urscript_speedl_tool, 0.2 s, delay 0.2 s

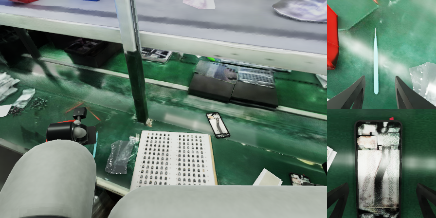R 530 637 173, 12 93 35, 96 -1 -29, 88. L -321 575 392, -8 84 54, 99 0 15, 38. Base. Camera 683, -1 72 69, 100 1 0

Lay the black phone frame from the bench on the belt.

speedl(in_tool([0.010, -0.046, 0.064, 0.10, -0.03, 0.01]), a=5) # right
rq_move(0) # right
speedl(in_tool([0.000, 0.000, 0.000, 0.00, 0.00, 0.00]), a=5) # left
rq_move(147) # left
set_base([0.000, 0.000, 0.00])
